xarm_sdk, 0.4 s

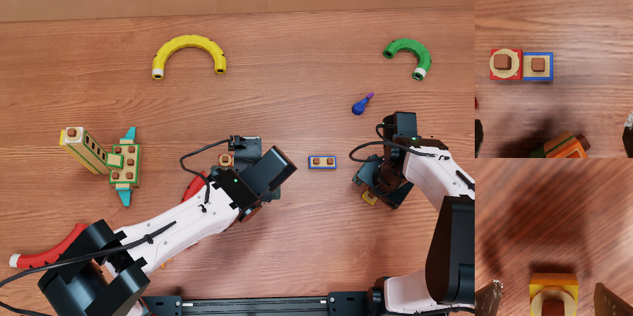R 253 -278 23, 2 -1 -100, -64 -76 0, 61. L 274 11 87, 49 -3 -87, -3 -100 2, 91. Camera 19 24 908, 34 1 -94, -2 -100 -1
right.set_servo_cartesian([253.1, -277.5, 23.4, -179.7, -1.3, -40.1])
right.set_gripper_position(567)
left.set_servo_cartesian([273.6, 10.8, 87.1, 178.6, -29.4, -0.9])
left.set_gripper_position(845)

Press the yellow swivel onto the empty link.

right.set_servo_cartesian([243.3, -275.3, 17.8, -180.4, 0.4, -40.8])
right.set_gripper_position(568)
left.set_servo_cartesian([273.6, 10.8, 87.1, 178.5, -29.4, -0.9])
left.set_gripper_position(850)
